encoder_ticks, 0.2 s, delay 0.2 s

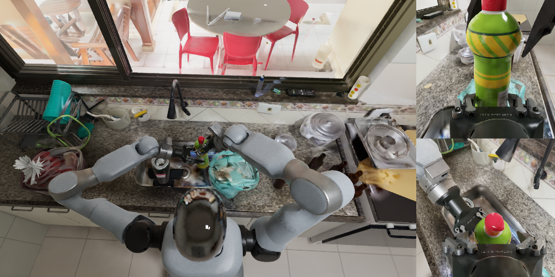R joints -80 -75 63 115 144 -24 -16, 423 39 361, 35 50 -79, 82 -57 0, 94. L joints 139 21 -94 -114 -76 16 35, 420 30 251, 15 -85 -50, -98 -17 0, 59. Camera -121 -31 1287, 53 3 -85, 5 -100 -1
1142,1191,2762,3355,3681,1770,1864,94,3625,2287,977,748,1184,2233,2447,59

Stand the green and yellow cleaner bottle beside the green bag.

1140,1191,2763,3354,3681,1769,1865,45,3625,2287,978,748,1184,2233,2448,41
